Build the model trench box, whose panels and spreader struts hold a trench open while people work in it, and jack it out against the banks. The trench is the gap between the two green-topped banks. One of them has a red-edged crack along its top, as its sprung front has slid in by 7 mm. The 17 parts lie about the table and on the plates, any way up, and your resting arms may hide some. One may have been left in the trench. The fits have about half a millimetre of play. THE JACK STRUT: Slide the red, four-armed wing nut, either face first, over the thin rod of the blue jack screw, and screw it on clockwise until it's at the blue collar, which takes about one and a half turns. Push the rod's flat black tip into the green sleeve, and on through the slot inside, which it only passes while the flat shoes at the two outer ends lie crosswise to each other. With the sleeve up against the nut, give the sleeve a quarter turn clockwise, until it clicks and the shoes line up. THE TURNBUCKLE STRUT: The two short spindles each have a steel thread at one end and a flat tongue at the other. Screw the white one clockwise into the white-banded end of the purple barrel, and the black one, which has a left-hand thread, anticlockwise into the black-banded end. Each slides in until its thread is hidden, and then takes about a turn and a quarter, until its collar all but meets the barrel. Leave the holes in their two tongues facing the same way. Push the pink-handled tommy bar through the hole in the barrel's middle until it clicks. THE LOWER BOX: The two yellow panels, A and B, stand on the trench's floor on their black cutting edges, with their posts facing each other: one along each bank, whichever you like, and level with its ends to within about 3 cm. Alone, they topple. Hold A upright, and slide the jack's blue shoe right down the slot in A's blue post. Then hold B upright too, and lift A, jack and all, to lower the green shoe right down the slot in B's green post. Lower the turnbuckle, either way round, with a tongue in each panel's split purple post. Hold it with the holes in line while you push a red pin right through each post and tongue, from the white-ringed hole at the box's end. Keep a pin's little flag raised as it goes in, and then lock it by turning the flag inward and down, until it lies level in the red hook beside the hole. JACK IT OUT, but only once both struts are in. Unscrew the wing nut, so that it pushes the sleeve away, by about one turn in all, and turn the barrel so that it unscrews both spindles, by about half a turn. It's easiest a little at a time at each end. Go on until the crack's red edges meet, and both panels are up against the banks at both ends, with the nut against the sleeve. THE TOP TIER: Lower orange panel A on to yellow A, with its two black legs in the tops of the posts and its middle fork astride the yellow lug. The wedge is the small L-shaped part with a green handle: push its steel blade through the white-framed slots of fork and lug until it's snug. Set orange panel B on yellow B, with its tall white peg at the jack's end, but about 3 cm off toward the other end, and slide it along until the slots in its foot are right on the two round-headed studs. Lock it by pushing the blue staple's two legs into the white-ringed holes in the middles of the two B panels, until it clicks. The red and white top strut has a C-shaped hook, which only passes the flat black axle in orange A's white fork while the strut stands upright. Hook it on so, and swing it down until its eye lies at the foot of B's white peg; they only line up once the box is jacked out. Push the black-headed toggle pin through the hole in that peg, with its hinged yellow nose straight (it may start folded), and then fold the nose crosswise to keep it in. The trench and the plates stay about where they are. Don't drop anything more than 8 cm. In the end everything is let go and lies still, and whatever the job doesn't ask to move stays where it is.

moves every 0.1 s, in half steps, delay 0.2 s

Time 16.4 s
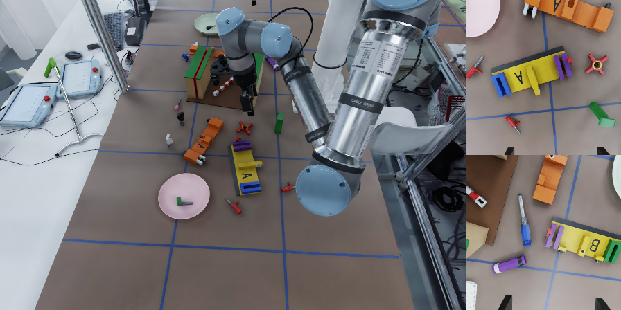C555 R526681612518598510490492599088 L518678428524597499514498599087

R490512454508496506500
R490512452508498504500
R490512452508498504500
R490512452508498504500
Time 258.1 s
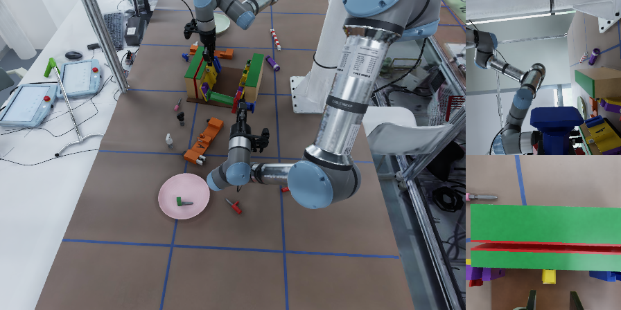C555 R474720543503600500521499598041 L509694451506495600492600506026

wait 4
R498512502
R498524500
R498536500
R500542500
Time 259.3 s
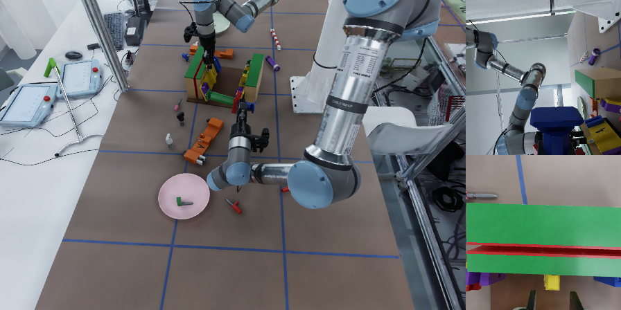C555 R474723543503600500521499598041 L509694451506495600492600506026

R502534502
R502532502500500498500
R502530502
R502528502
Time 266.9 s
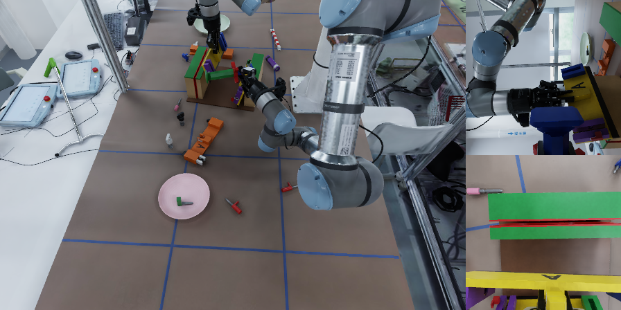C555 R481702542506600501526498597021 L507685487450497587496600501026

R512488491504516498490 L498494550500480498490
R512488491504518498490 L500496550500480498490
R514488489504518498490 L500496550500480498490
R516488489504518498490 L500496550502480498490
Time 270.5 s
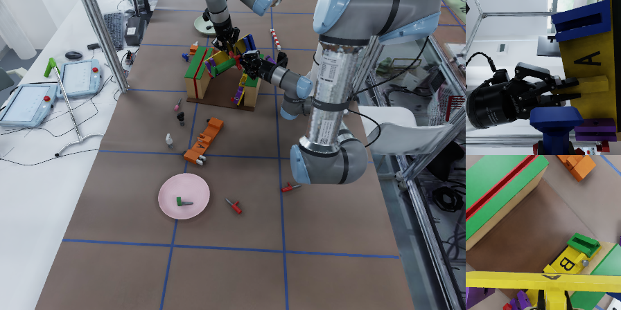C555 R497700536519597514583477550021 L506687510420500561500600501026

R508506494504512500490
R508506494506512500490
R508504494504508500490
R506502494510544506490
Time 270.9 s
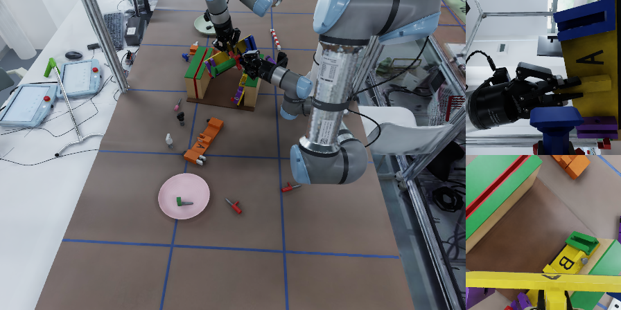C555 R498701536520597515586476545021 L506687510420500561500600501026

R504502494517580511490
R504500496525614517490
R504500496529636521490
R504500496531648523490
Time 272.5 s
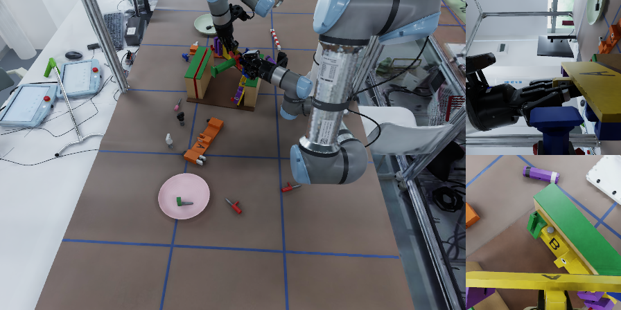C555 R499701535520597516561500421021 L506687510420500560500600501026

hold
hold
hold
hold
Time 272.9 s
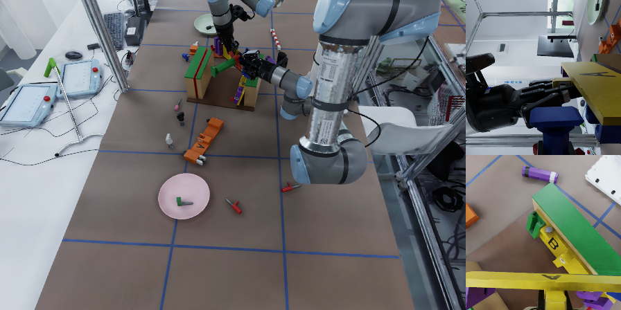C555 R499701535520597516561500421021 L506687510420500560500600501026

hold
R500502502 L500504500
R500504502 L500508500
R500506502 L500510500
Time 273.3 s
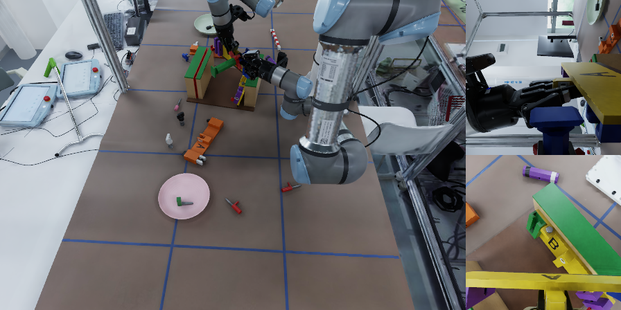C555 R499701535520597516561500421021 L506687510420500560500600501026

R500508502 L500512500498502500490
R500510502 L500512500
R500510502 L500510502
R500510502 L498510500
R500510502 L498510500
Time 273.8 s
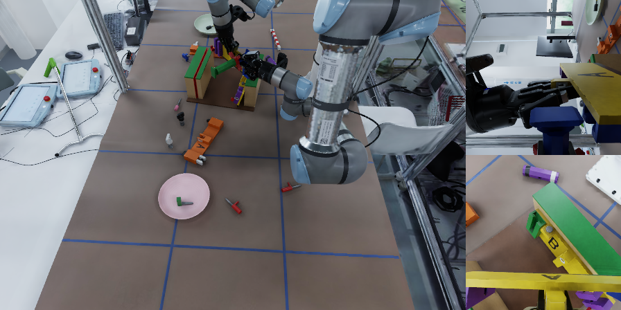C555 R499701534520597516561500421021 L506688510421500561500600500026

R500508502 L498508500
R500508504 L498508500
R500508504 L498508500
R502508504 L500508500
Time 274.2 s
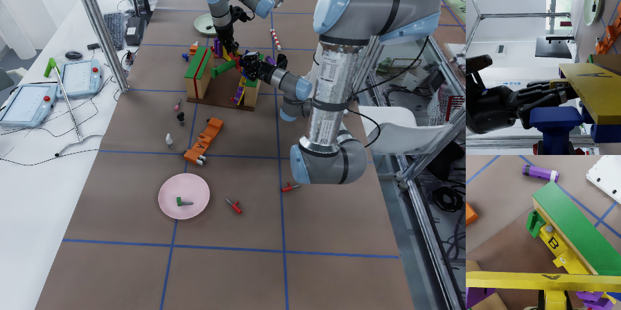C555 R499702534520597516561500421021 L506689510421500561500600500026

R502510502 L500508500
R502508502 L500508500
R500508502 L500508502
R500508502 L500508502
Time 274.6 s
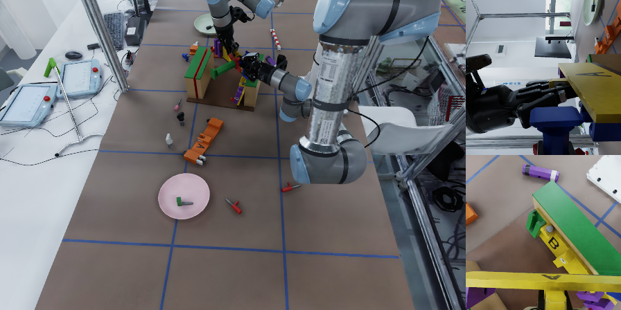C555 R499703535520597516561500421021 L506690510421500561500600500026

R500508504 L500508502
R500506504 L500506502
R500506504 L500504500
R500504502
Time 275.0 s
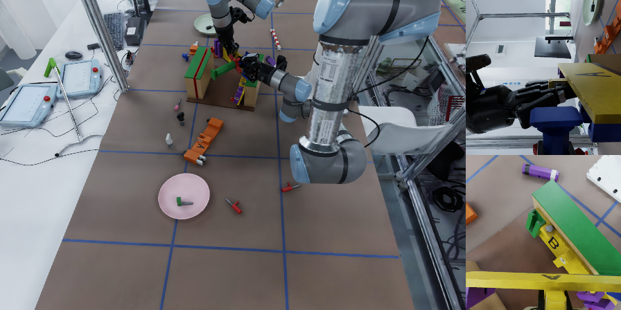C555 R499703535520597516561500421021 L505691510421500561500600500026

R500504502
hold
hold
hold
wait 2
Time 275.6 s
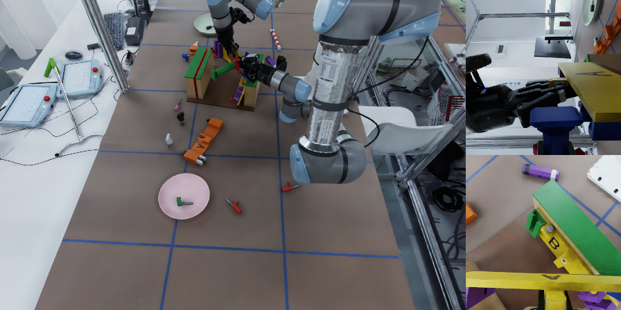C555 R499704535520597516561500421021 L505691510421500561500600500026

hold
L500502500
L498504500
L498506500498500500490
L498506500
L498506500
L498506500
L498508500
L498508500
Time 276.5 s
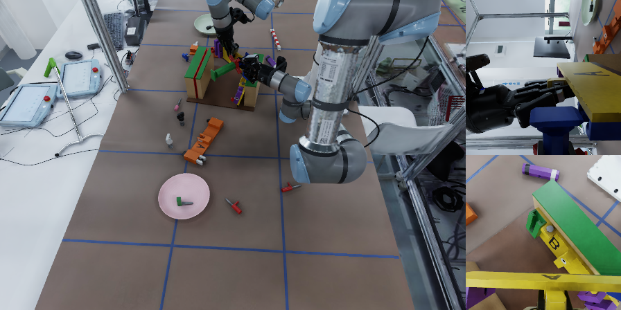C555 R499704535520597516561500421021 L505692510421500561500600499026

L498508500
L498506500
L498506500
L498506500
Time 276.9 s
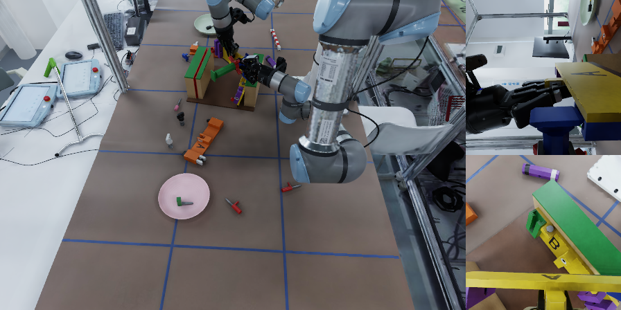C555 R499704535520597516561500421021 L505693510421501561500600499026

L498508500498500502490
L498508500
L498510500
L498508500
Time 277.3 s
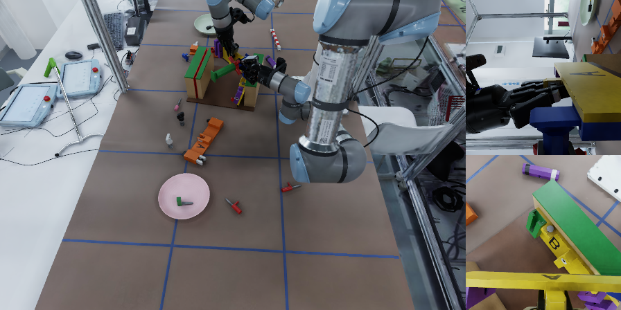C555 R499704535520597516561500421021 L505694510421501561500600499026

L500510498
L500510498
L500500500
hold
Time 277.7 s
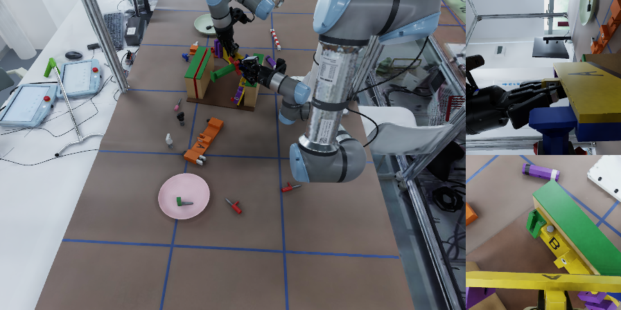C555 R499704535520597516561500421021 L505694510421500561499600499026

hold
hold
hold
hold
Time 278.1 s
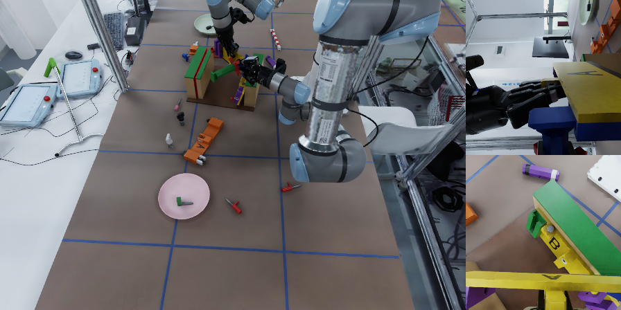C555 R499704535520597516561501421021 L505694510421500561499600499026

hold
L500490500
L500480500
L498480500
L496482498498496502490
L496488498
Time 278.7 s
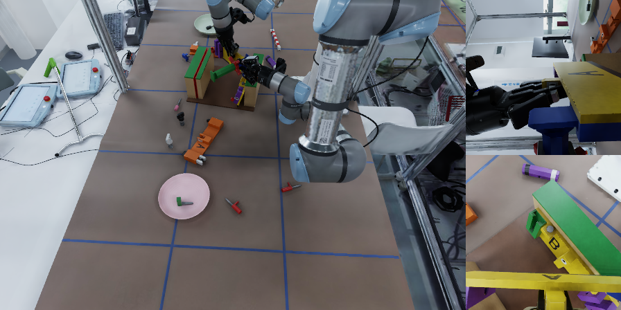C555 R499704535520597516561500421021 L505694511421500561499600498026

L496492498
L498496498
hold
hold
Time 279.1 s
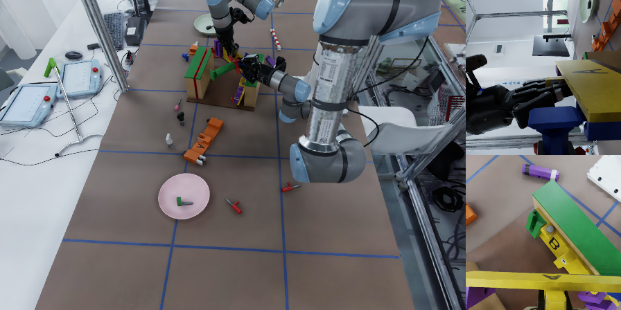C555 R499704535520597516561500421021 L505692510420500560498600497026

hold
hold
hold
L500502500
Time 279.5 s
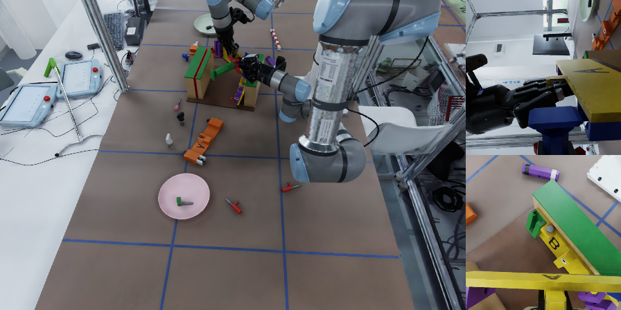C555 R499704535520597516561500421021 L505692510420500560498600497026

L500504500
L500506500
L500506500
L500508500
L500508500
L500508500
L500510500
L500508500
L500510500
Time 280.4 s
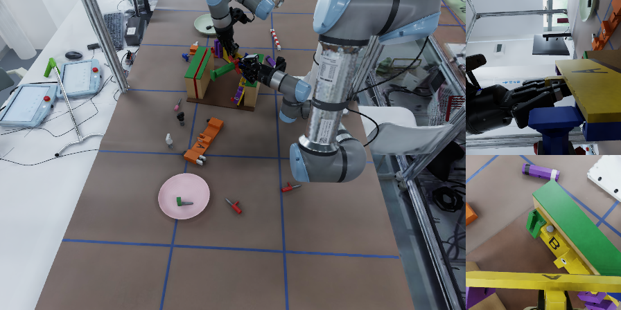C555 R499704535520597516561500421021 L505693510420500560498600497026

L500510500498500502490
L500508500
L500510500
L500510500
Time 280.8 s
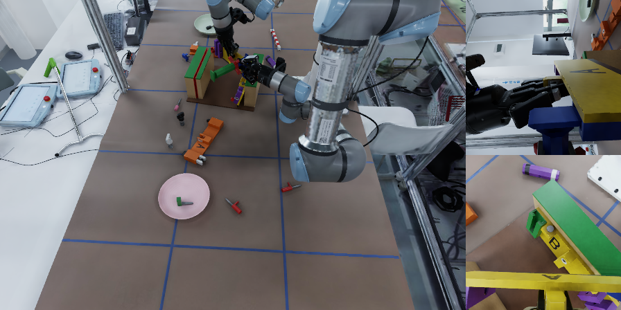C555 R499704535520597516561500421021 L505693510420500560498600497026

L500512500
L500512500
L500512500
L498514500
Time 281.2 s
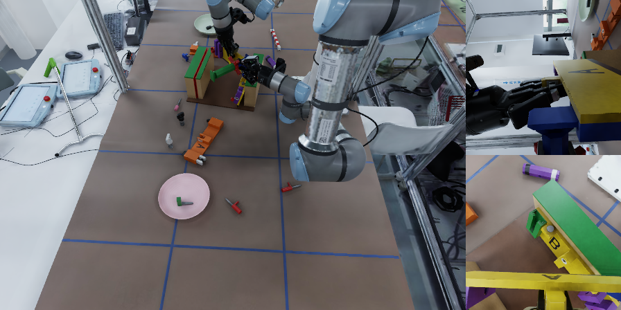C555 R499704535520597516561501421021 L505694510420500560497600497026

L500500500
hold
hold
hold
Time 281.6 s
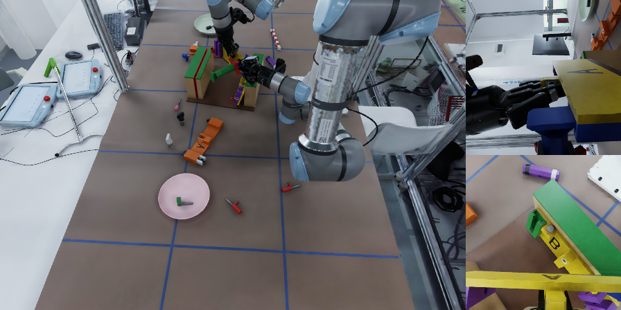C555 R499704535520597516561501421021 L505694510420499560497600497026

hold
hold
hold
hold
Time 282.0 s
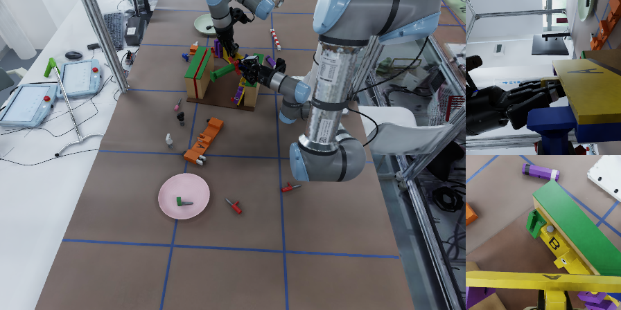C555 R499704535520597516561500421021 L505694510420500560497600497026

L500494500
L500484500
L500484498500498500490
L498486496498494500490
L498490494
L500496496
hold
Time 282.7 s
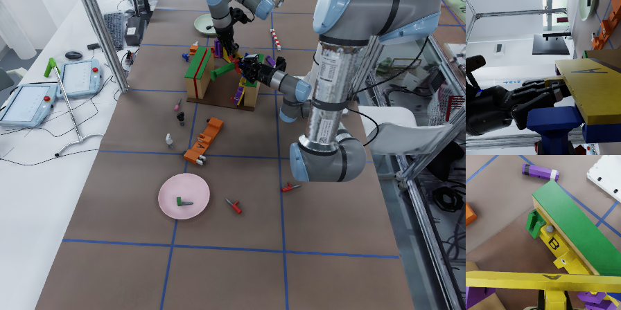C555 R499704535520597516561500421021 L505693511420500559497600497026

hold
hold
hold
hold
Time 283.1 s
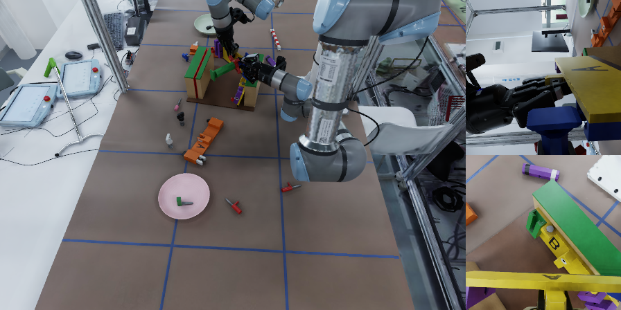C555 R499704535520597516561500421021 L505692510418500558497600496026

hold
L498500500
L498502500
L498504500
L500506500
L498508500
L498508500
L498508500
L498508498
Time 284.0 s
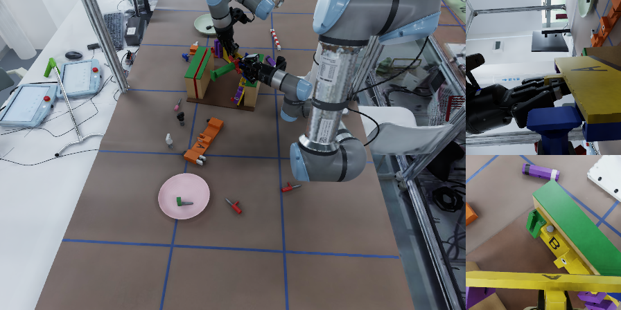C555 R499704535520597516561500421021 L505693510418500558497600496026

L500506498500500502490
L500508498
L500508498
L500508500
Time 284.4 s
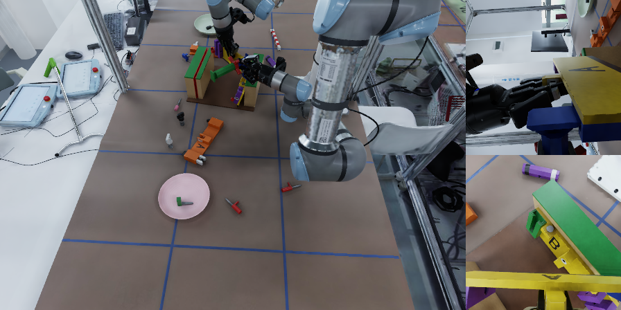C555 R499704535520597516561500421021 L505693510418500558497600496026

L500508500
L500508500
L500510498498500502490
L500510498
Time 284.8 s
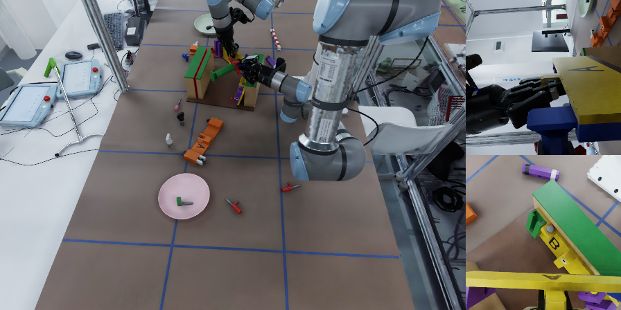C555 R499704535520597516561500421021 L505694510418500558497600496026

L500512498
L500500500500500500490
hold
hold
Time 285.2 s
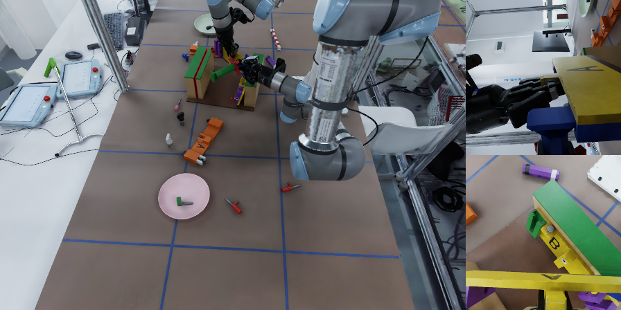C555 R499704535520597516561500421021 L505694510418499558496600496026

hold
hold
hold
hold
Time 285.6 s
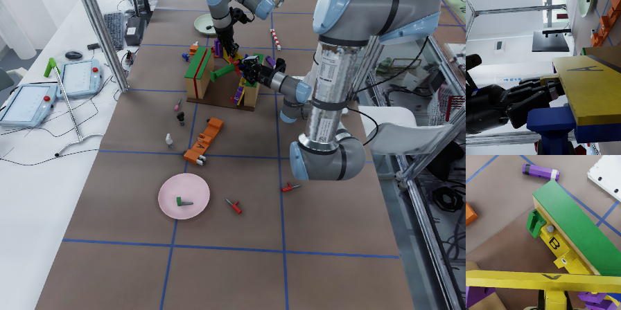C555 R499704535520597516561500421021 L505694510418499558496600496026

hold
L500494498
L500486498
L498486500
L496488500
L494492500
L492494500502498500490
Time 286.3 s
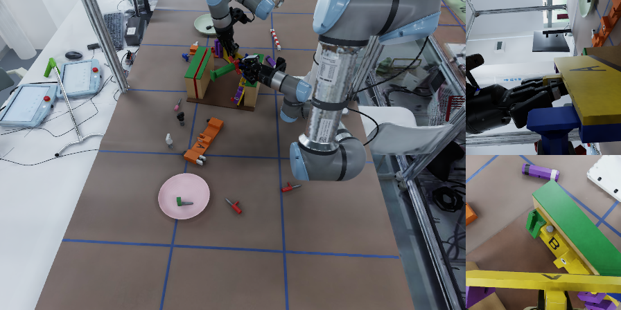C555 R499704535520597516561500421021 L505693510418499558496600496026

L494496500
L494498500
L496498500
hold
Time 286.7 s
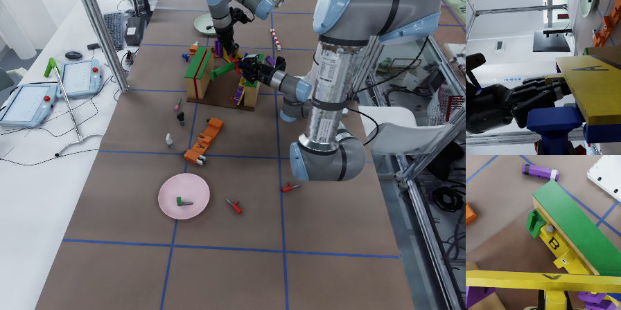C555 R499704535520597516561500421021 L505692510418499558497600496026

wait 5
L500502500
L500504500
L500506500
L500506500
L500508500
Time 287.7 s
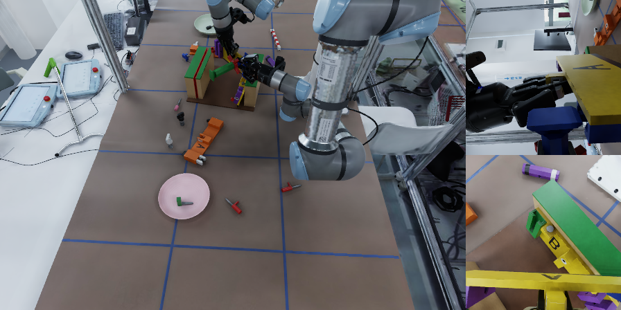C555 R499704535520597516561500421021 L504692510418499557497600497026

L500506502
L500506502
L500508502498502502490
L502508502
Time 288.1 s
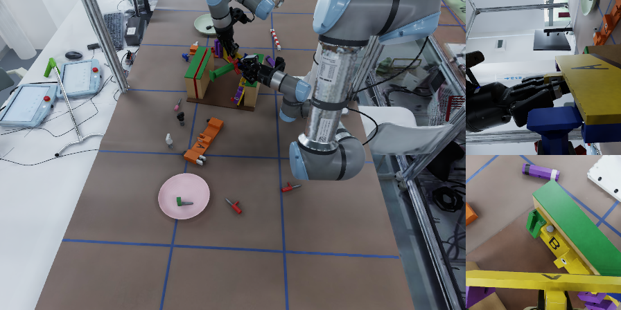C555 R499704535520597516561500421021 L504693510418499557497600497026

L502510502
L500500500500500500490
hold
L500498500
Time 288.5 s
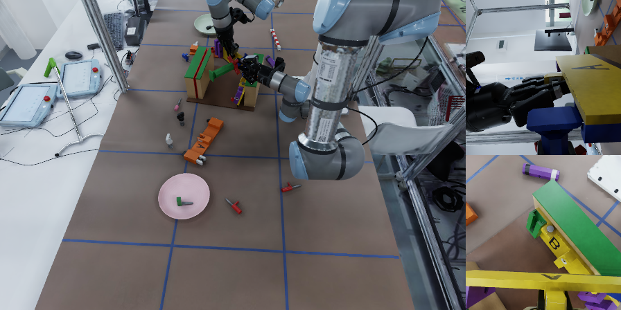C555 R499704535520597516561500421021 L504693510418498557496600498026

hold
L500494500
L502492500
L502492498
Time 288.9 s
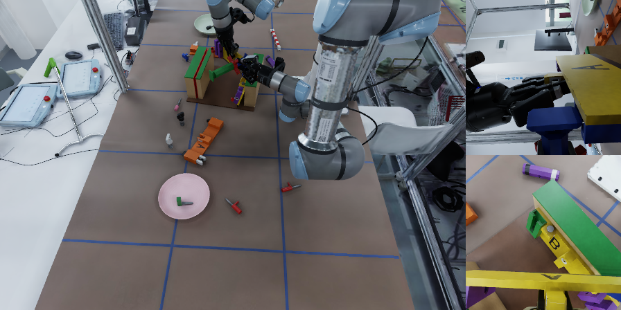C555 R499704535520597516561501421021 L504693510418498557496600498026

L500494496496500496490
L500496496
hold
hold
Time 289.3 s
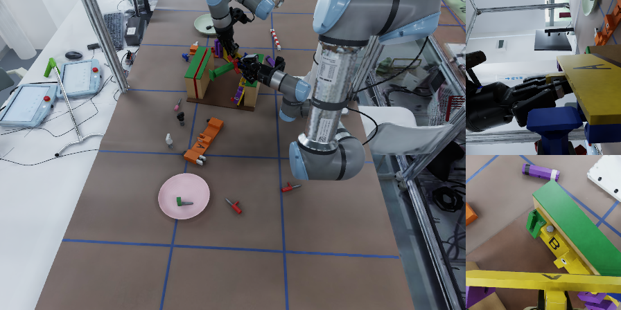C555 R499704535520597516561500421021 L504692510418499557496600497026

hold
hold
hold
hold
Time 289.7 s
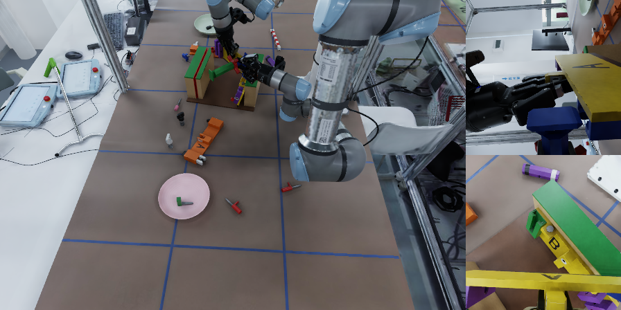C555 R499704535520597516561500421021 L504692510418500557498600496026

hold
L500502502
L500504500
L500506500
L500508500
L500508502
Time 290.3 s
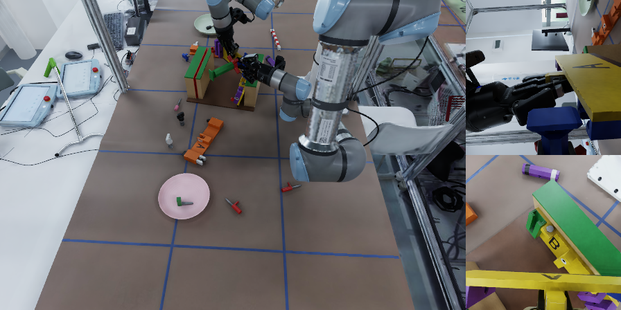C555 R499704535520597516561500421021 L504692510418501557498600496026

L500508502
L502508502
L502508502
L502508500
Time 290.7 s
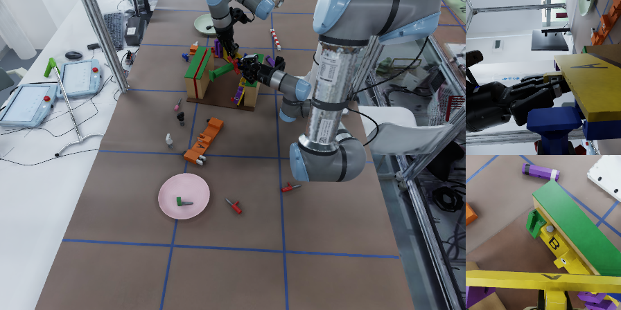C555 R499704535520597516561500421021 L504693510418500557498600496026

L502510500
L502512500498500502490
L502512500
L500512500
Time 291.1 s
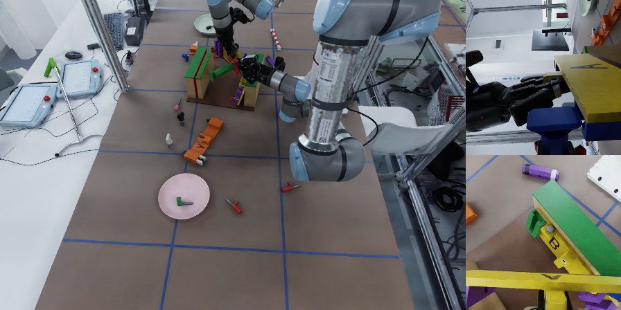C555 R499704535520597516561500421021 L504693510418500557498600496026

L500512500
L500500500500500500490
L500500500
hold
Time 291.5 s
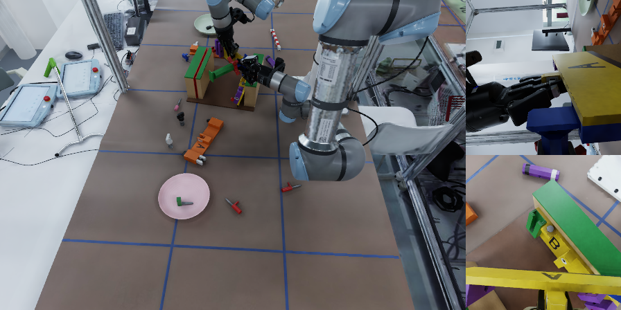C555 R499704535520597516561500421021 L504694510418500557497600496026

hold
L500496500
L500490500
L498492502502502498490
L496494502
L496496502504502496490
L496498502
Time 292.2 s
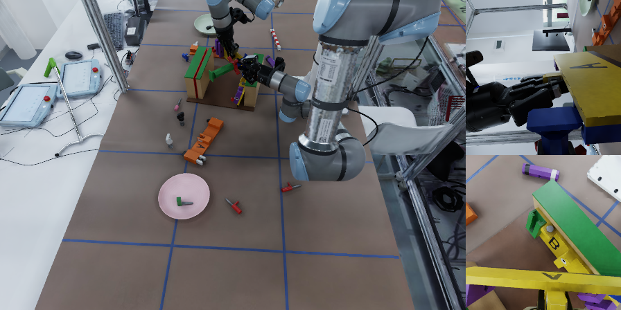C555 R499704535520597516561500421021 L504693510418500557497600497026

hold
hold
hold
hold
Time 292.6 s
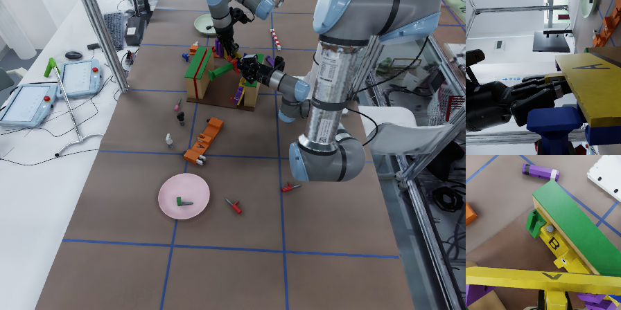C555 R499704535520597516561500421021 L503693510419500558499600498026

hold
L500502500
L500504500
L500506500
L500508500
L500508500
L500508502
